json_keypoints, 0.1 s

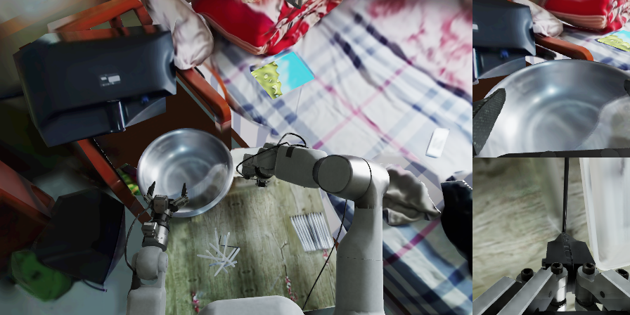R 580 -109 96, 19 1 -98, 96 -20 18, 2. L 540 215 228, 95 -13 -28, -13 -99 3, 100. Camera 75 16 1336, 44 -3 -90, -6 -100 0
{"right": {"points": [557.0, -109.7, 213.7, 569.1, -106.7, 93.8, 590.0, -111.0, 97.8]}, "left": {"points": [425.9, 229.9, 261.8, 532.4, 154.8, 229.3, 547.5, 274.3, 226.0]}}

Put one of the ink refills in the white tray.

{"right": {"points": [589.7, -120.8, 205.8, 605.4, -119.2, 86.4, 624.7, -122.0, 90.5]}}
